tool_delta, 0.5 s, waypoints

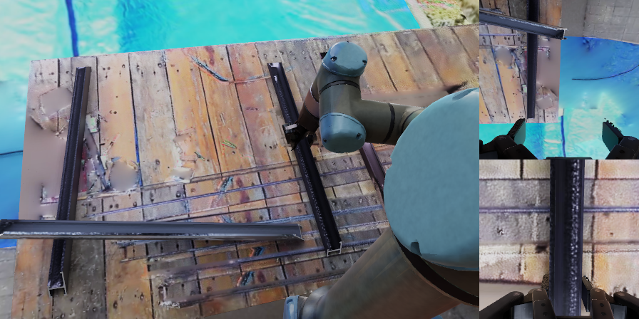R 244 749 439, 0 100 0, -98 0 -21, 38. L -390 358 209, -12 88 45, -98 -2 -21, 87. Camera 766, 10 89 45, 99 -11 0

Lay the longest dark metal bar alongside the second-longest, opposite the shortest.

R502502465500500500527
